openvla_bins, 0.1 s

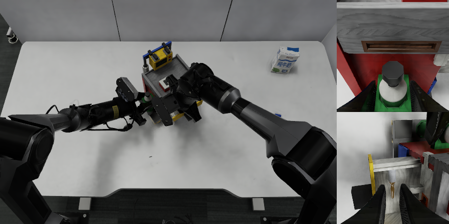R 29 -20 781, -15 22 96, -54 -83 11, 14. L -63 -38 842, 72 -23 66, 56 75 -35, 32. Camera 840, 0 -43 -90

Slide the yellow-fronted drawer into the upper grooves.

128 128 128 128 128 128 38 128 128 128 128 128 128 0
